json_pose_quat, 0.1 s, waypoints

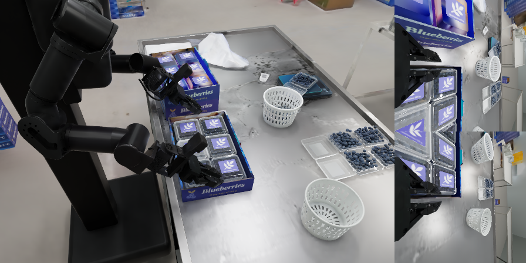R 324 -431 105, 75 -5 -65, -7 -100 0, 20. L 354 -42 106, 68 -4 -73, -6 -100 0, 21. Camera 108 -979 894, 18 70 -69, 97 -25 0
{"right": {"position": [0.324, -0.431, 0.105], "rotation": [0.013, 0.909, -0.033, 0.416], "gripper": 0.020}, "left": {"position": [0.354, -0.042, 0.106], "rotation": [0.012, 0.929, -0.029, 0.369], "gripper": 0.021}}

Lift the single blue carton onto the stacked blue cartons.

{"right": {"position": [0.325, -0.436, 0.081], "rotation": [0.012, 0.908, -0.034, 0.418]}, "left": {"position": [0.355, -0.038, 0.082], "rotation": [0.010, 0.930, -0.028, 0.367], "gripper": 0.020}}
